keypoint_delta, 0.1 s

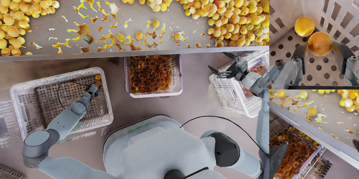R 521 787 143, -54 59 60, 73 -3 68, 101. L -80 1276 29, 36 74 57, 84 0 -54, 36. Camera 1318, 15 99 -1, 99 -15 0

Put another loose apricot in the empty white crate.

L500504502496501503504501498
